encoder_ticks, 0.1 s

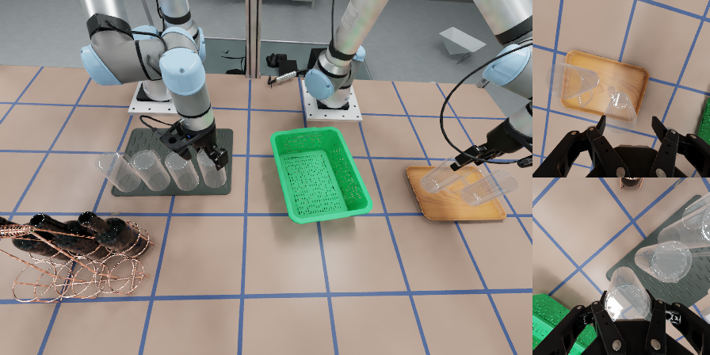R joints 106 -83 115 -123 -90 54, 433 -110 136, 0 1 -100, -62 -78 -1, 72. L joints -42 -99 -106 -64 88 33, 454 669 167, 0 -2 -100, 24 -97 2, 87. Camera 819 22 710, -50 6 -86, 2 100 6
3251,1105,3354,645,1020,2661,72,1569,921,838,1320,3054,2425,87

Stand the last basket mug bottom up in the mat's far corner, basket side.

3254,1112,3360,634,1015,2664,32,1571,920,823,1348,3058,2422,88
